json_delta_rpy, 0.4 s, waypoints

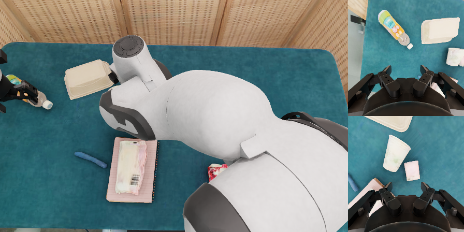R 520 79 81, 2 1 -100, 72 -69 1, 85. L 460 433 176, -1 0 -100, 33 -94 0, 85. Camera 172 -29 865, 37 0 -93, 3 -100 1

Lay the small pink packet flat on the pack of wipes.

{"right": {"position": {"x": 43.4, "y": 1.4, "z": -25.3}, "rotation": {"roll": -0.5, "pitch": 1.1, "yaw": 9.8}}, "left": {"position": {"x": 0.3, "y": 0.1, "z": -0.2}, "rotation": {"roll": 0.1, "pitch": -0.1, "yaw": 0.0}}}
